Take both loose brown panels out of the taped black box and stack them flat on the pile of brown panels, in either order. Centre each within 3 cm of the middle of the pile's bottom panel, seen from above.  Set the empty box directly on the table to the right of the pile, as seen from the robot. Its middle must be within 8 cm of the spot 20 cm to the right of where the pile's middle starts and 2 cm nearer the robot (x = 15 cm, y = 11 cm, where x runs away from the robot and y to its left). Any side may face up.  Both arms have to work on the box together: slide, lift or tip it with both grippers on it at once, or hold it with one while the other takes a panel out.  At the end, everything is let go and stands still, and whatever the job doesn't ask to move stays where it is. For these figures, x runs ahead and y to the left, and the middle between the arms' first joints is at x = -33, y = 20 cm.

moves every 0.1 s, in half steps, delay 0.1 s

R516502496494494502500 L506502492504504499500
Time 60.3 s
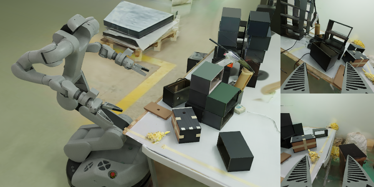C534 R468767582588537472469500405119e322725652 L510765708588537470481471406119e354724745

R532504495488490502500 L514504485509508497500
R554506491480482503486 L522506473518514496487e545540571
R571506490474476505486 L530508464521518494487e563550586
R554502491482484502494 L519502465516516496495
R554500491482484502491 L521502469518516496491
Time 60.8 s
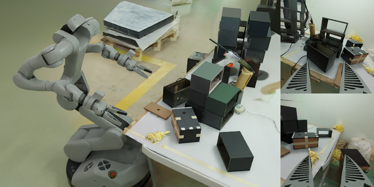C534 R479769580590537478482485403103e326737640 L514766701586538466470483406105e362731755

R566506487476478504490 L528504466521518494491
R551502488480484503495 L525502474515514495495
R554500489480484503490 L527502473517514494491
R566506489476478504490 L528508466523518494491
R554502489482484502500 L523504470515514495500
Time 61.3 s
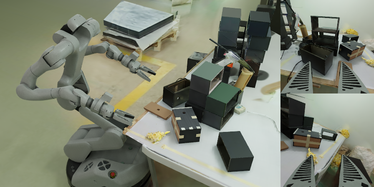C534 R492772578592537487500468405082e334748623 L521767694582541461457500410085e376740763

R554498485480484503491 L525502470515514495491
R566502487476478504491 L528506465521518494491
R552502490480484503495 L522502473517514494495e573518533
R556498491480484503490 L524502472517514494491
R566502489476478504490 L527506463521518494491
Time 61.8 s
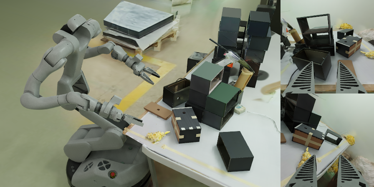C534 R504774575592539494514453413067e345753605 L526768687579543457447514417071e394746770

R553496487481484500500 L525502474518514496500
R555494489479484501491 L527500475517514494490
R566500489476478504490 L530506466521518494490
R552494486480484503495 L525502476517514494500
R554494485479484501490 L528498477517514494491
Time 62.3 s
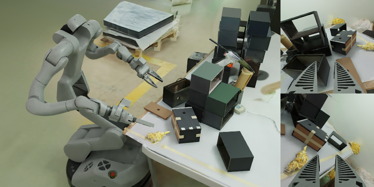C534 R517775572591542501529439426052e357753589 L532769679575547453437529428055e415748775

R566500489475478502490 L530506466521518494491
R554494485479484501500 L528500477517512494500
R555490482479484501491 L531496480516512492491
R567498485476478504490 L532504470521518493491
R553490481479484501495 L529500481517512494495
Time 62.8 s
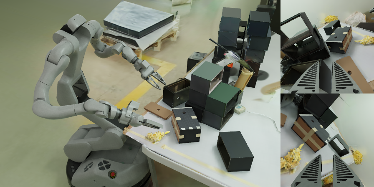C534 R531779571588547509543430444031e369750578 L537772670569552450428541444035e434745776

R556484478478486499490 L534496482519512493491
R567498487475480502490 L533502469523516494491
R555488480481484500500 L534494482516512492500
R557484482479484501493 L540494481516512492491
R566506489474478505492 L536510464523516494491
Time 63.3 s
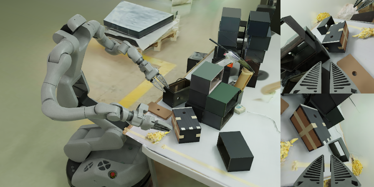C534 R543781568585551514553423464017e385746570 L542774663565558450424551460021e454738775

R555490487481486500500 L539496480518510491500
R552488490482486498500 L548494481516508490494
R554516504479480501500 L544520463521512494494
R549508501482484502500 L547508471519508493500
R544500503485488499493 L551496477514504493500
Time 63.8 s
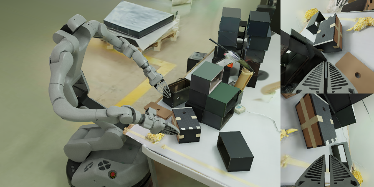C534 R555785567581557517559420486012e400743569 L549779654562564454423560478007e471730768

R539510507485486501493 L540512475513504495500
R535512509487488500500 L538510476511502496500
R532504506489490500506 L531506478509502497500
R526504508491492499506 L526504482508502497500
R523500505493494498500 L521504486506500498493
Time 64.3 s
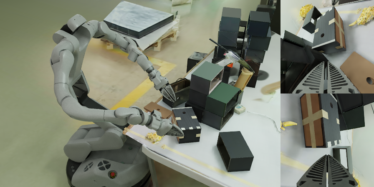C534 R561790568578560518561421500001e410742570 L556784649561567459423563487007e481727759

R519500506494494500500 L517504489504500499493
R517500505496496499496 L512504492
R514498503496496499500 L510504492504500499500
R512502504 L507504491
R512500504496496499500 L510500492
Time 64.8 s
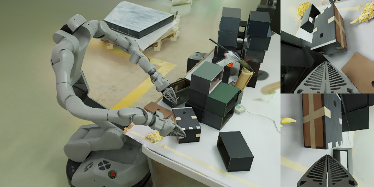C534 R564792569577561518562421506000e414741571 L558786646562568461423563489000e484726755

R512500504496496499500 L511504494504500499500
R510496503 L506504494
R507494502 L508498497
R505496502
R505496502
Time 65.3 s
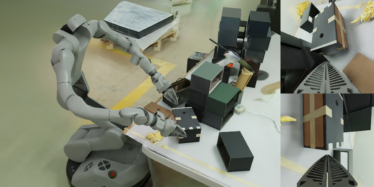C534 R565793570576562518562422508000e416740571 L559787645562569462423564491000e485726753

R504494501
R504494501
R503496501
hold
hold
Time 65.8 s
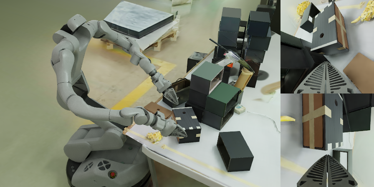C534 R566792570576562518561421508000e417740572 L559787645562568462424564491000e486726752

R512510504 L512512492
R522520509 L526524482
R533528516 L538532469
R540530517 L546536462
R536526517 L541530466
R528516520 L533522467
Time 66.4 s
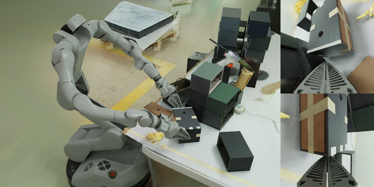C534 R573800573576562518562422508000e423740576 L568796640562569462423563491000e487728746

R523514524 L530518464
R512508521 L519508470
R503502514 L507498478
R498500507499500498500 L503494486
R494504508 L500494489499500496500
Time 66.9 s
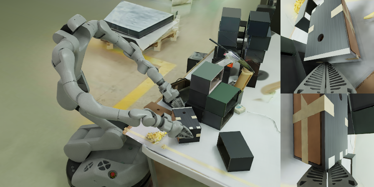C534 R576800576577561518560421509000e427740579 L572798635562569462423564491000e489728739

R492506507503500497500 L502492487500500494500
R493504505502502495500 L501492485502500493500
R498506501 L505492479502502495500
R502506499502502499500 L513492476501504496500
R507506495502504499500 L520492472501506496500
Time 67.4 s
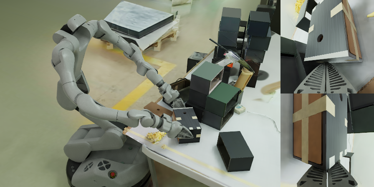C534 R576800575579559517558419508000e425741579 L574798633565567465426567492000e490728736

R511502490502506499500 L523492469501506496500
R514500486502508499500 L524490462501508497500
R517498483502508499500 L526490459499510498500
R519496481502508499500 L529488458499510496500e508490474
R521494482501508497500 L529488458501510496500
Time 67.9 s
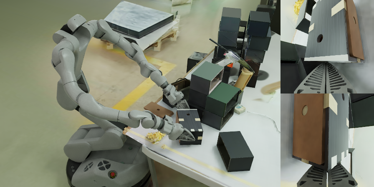C534 R579802570580559512559419503000e428741581 L581798628565566463428569497000e492725731

R521494482501508497500 L529490458501508496500
R521494482501508496500 L531488457501508496500
R521494482501508496500 L529488458500510494500
R519494482501508497500 L528486460500510494500
R518494485501506497500 L525486463500508494500
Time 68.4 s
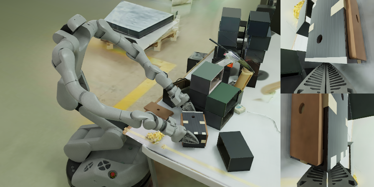C534 R583801564582557506557418499000e431740584 L589798622565565461430572503000e494722724

R517494488501506496500 L523486464500506494500
R514494491500506494500 L518486468500506494500
R510494492500504494500 L513484470499504492500
R503496497500502494500 L508484474499504490500
R500500500502502493500 L501486478499502490500
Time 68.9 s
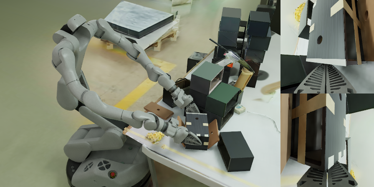C534 R587799560585553502553415497000e432740585 L594797617568562461435576505000e494721719

R493498505502500487500 L492484484499502485500
R486496507500500481500 L483482487497502480500
R481500511500500481500 L477484489497502480500
R477504513500498483500 L476490492498502482500
R481508511502498487500 L481494490497504486500
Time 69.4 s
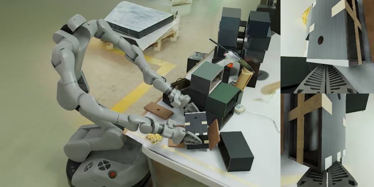C534 R585795559592539500539408498000e427744585 L592792617578549461448585505000e492725720

R485512512502498493500 L484498491497504492500
R496516512502498506500 L495504491499502504500
R503520509502498516500 L502510489499502515500
R512516509502498523500 L510510488499502522500
R518508508504498524500 L514506486500502523500
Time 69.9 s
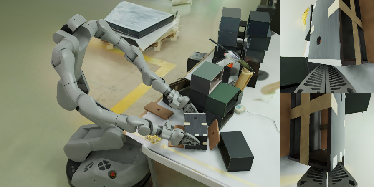C534 R585799560589545500545411498000e428743585 L592796617574555461443582506000e493725719

R518504508504498522500 L514502486499502522500
R516502509502498518500 L512502487498502518500
R513502508504500516500 L507504489497502516500
R511504507503500514500 L504504492498502513500
R507502502503498509500 L503502497500502511500
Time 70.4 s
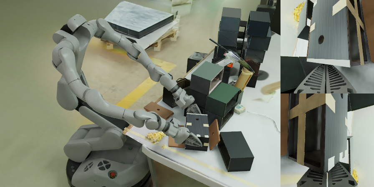C534 R587801559581559501559419496000e437737586 L596798616564566461431572506000e496718717

R506500498503498508500 L501502502499500509500
R487490481508504504500 L485482516498500507500
R471476468513508500500 L467464531496502508500
R457484462517514500500 L459458540496500508500e500506577
R451498469520516501500 L455460541497500510500e497504569
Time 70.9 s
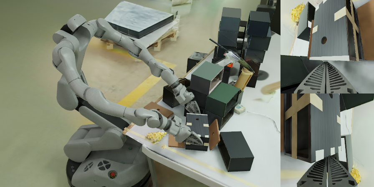C534 R585795555580560503559421487000e437735584 L590791620559569459426567506000e497716723

R451500477522516501500 L451460536496502512500
R464510483513510502500 L471474527496500508500
R469516492515510501514 L462484520496500512514
R471510496522514501507 L437488514494502519514
R467512497522516503505 L433482513492504520513
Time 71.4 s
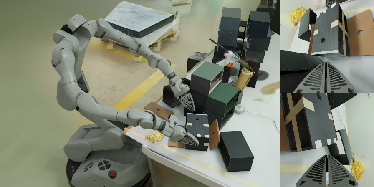C534 R579792553582557504555423469007e427741581 L579783625551573455419559505012e496716735

R469516503523516500500 L429502504491504522526
R470518504523516500505 L430520495492504524524
R471520508522514501506 L433528490492504524513
R472518512524514502509 L433526486492504524526
R472520512526516501507 L428528483492504526525
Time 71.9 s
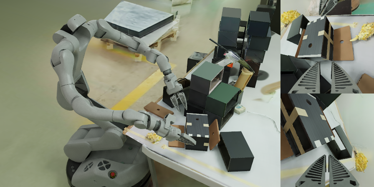C534 R574791553583555504549430448011e421746583 L563786624534578448409542504047e495717740

R474518511523514500500 L433524484492504524514
R473518514523514500507 L440524475490504525526
R474516511525516499507 L448526468490506527524
R476516511523516500500 L457524469492506524514
R482518509513508502500 L478510480494502513500
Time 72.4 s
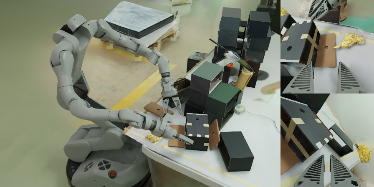C534 R569792556585553503539441430019e417751586 L550792619514579441403522505083e494720739

R486516507511506502506 L492504477494502508524e498510484
R487512505513508502506 L492508473494502513523
R485512505511508500500 L494512472494502513513
R485512505509506501500 L498506475494502508500
R487514505509504501500 L497500480496502508500
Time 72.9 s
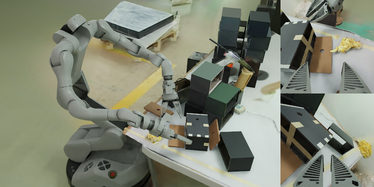C534 R568792557585552503535446424024e415753589 L549795614507578438401514506105e494721734

R489512504509504501500 L496500482496502508500
R489512504507504502500 L496500484496502506500
R489512504507504502500 L496502484498502505500
R490512501507504502500 L496502484498502505500
R490512501507504502500 L496498484498502505500
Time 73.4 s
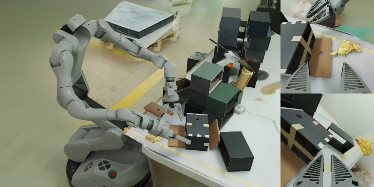C534 R567792558586552503533450420024e414754590 L549796611503577437401509506105e495720731

R492510501 L494498489
R492510501 L495496493
R492510501 L496498495
R492510501 L497498497
R494508500 L497498497
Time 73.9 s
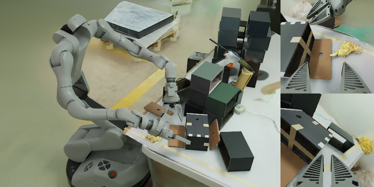C534 R566793558585552503533451419024e414754590 L549796610502577436401508507105e495720729

R498504501
R498502501
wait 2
R494500502506504498500
R491500503510508499500
R484502510518514498507
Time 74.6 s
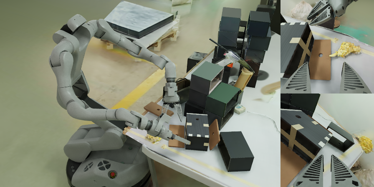C534 R565793558586551503530454416024e412755592 L549796610501577436401508507105e495720729

R481500513525516498507
R480502516525516498507
R480502516525518498505
R486504520527518497506
R491506522527518497500
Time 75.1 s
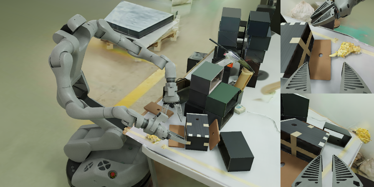C534 R561792561588548500515473405034e410759600 L549796610501577436401508507105e495720729

R498508524525518498505
R505508526527518497500
R508508527527518497500
R508508527527516497500
R523514522520512497500
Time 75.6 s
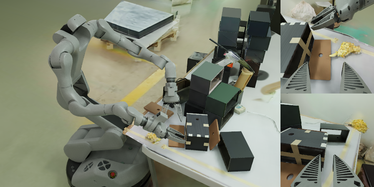C534 R562793566589546497498496400038e413760610 L549796610501577436401508507105e495720729

R538520512515510499500
R548514504506504498500
R548500498
R539498497
R532494499
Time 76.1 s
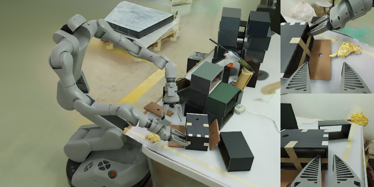C534 R569801567588547496494502400038e419757614 L549796610501577436401508507105e495720729

R528492501
R525492499
R525490499
R523490498
R522490501
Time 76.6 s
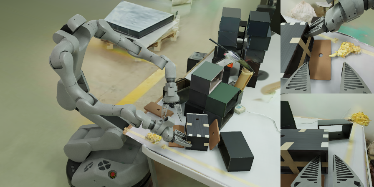C534 R573802567588547496494502400038e423755613 L549796610501577436401508507105e495720729

R522490501
R522490501
R517488500499500498486
R513486500499500498486
R509486501499500498493
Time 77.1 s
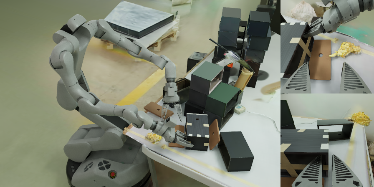C534 R575803567588547496494502400023e425754613 L549796610501577436401508507105e495720729

R507488502
R506490500
R506490500
R506490500499500498477
R504494501499500498477
R502496499499500498489
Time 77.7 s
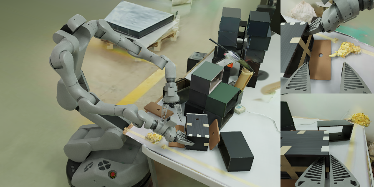C534 R575802567588547496494502400012e426754613 L549796610501577436401508507105e495720729

R502496499499500498489
R502498499500500500489
hold
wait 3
R501500491
R504500482
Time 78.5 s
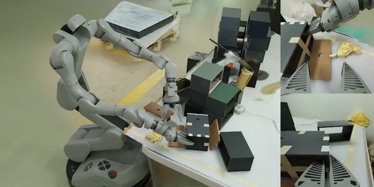C534 R576801567588546496494502400012e426754613 L549796610501577436401508507105e495720729

R504500475500502500490
R503498471
R504498471499504498490
R504496469
R501496478
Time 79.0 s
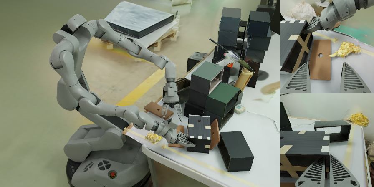C534 R577802563589546495493503400012e428752611 L549796610501577436401508507105e495720729

R501498478
R501498480498502501490
R503496478
R500498483
R500498481
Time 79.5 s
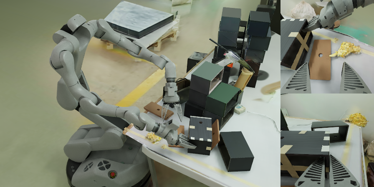C534 R578801560588546494492502400011e429751610 L549796610501577436401508507105e495720729

R500498481500502500490
R501498478
R500498483
R500496487
R499496492
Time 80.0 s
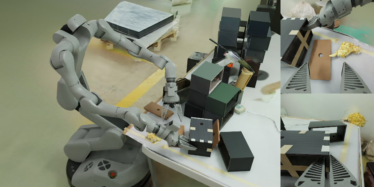C534 R578802557588547493491502400011e430750609 L549796610501577436401508507105e495720729

R500498494
R500498494
R500498494
R501496496
hold
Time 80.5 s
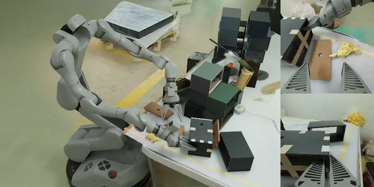C534 R578802556588547493491502400011e430750608 L549796610501577436401508507105e495720729

hold
hold
R486482503500502500490
R472466506
R471456513500510506490
R474456518500514513490
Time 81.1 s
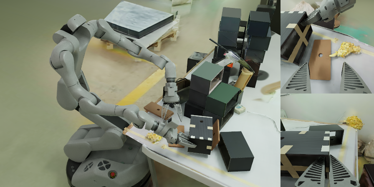C534 R575793556588547489487501401011e429751610 L549796610501577436401508507105e495720729

R487450522500514513490
R488446521500514513490
R494428519500516511490
R497428520499514509490
R499428522500516511490
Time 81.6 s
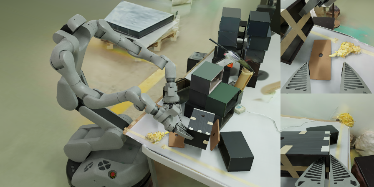C534 R572780559580556478474499403011e435747617 L549796610501577436401508507105e495720729

R499426522498518513490
R504436524499512509490
R511448526501512508490
R511460524500518513490
R520468533500516513490
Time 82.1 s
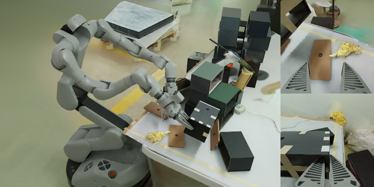C534 R571767561569564466460494409011e447734626 L549796610501577436401508507105e495720729

R530478542500514511490
R530482536500514511490 L509506495496498501505
R532478535500514511490 L517514488493498505505
R531476533499512509490 L520518484492496507510
R523478517496510508490 L519516482492496507508
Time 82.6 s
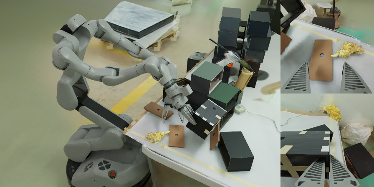C534 R577765569556571458449490415011e457715633 L552798609500575434400505505112e495720727

R517484511498506505490 L516512486491498505500
R514486510499506503490 L512508487493500505500
R509490507 L507504491
R506492506499502503490 L507502491496500501505
R506494506499504503490 L506504492496498501505
